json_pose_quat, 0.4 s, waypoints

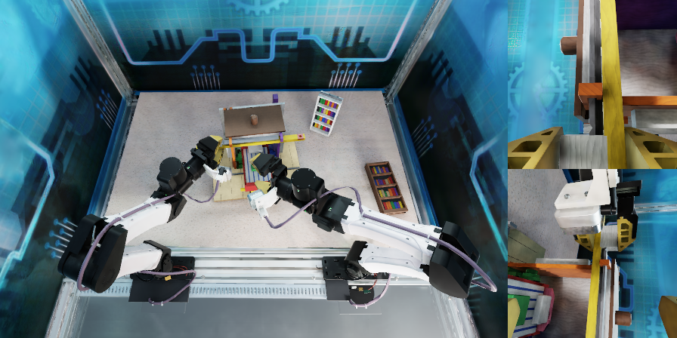R 221 3 243, 59 77 -24, 22 13 97, 92. L 330 117 230, 78 -62 1, 1 -1 -100, 38. Camera -152 -7 942, 48 2 -88, 0 -100 -2
{"right": {"position": [0.221, 0.003, 0.243], "rotation": [0.170, 0.288, 0.733, 0.591], "gripper": 0.092}, "left": {"position": [0.330, 0.117, 0.230], "rotation": [0.310, -0.306, 0.633, -0.640], "gripper": 0.038}}

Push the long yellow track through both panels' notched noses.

{"right": {"position": [0.221, 0.002, 0.243], "rotation": [0.166, 0.288, 0.732, 0.595], "gripper": 0.093}, "left": {"position": [0.331, 0.110, 0.231], "rotation": [0.318, -0.315, 0.630, -0.635], "gripper": 0.000}}
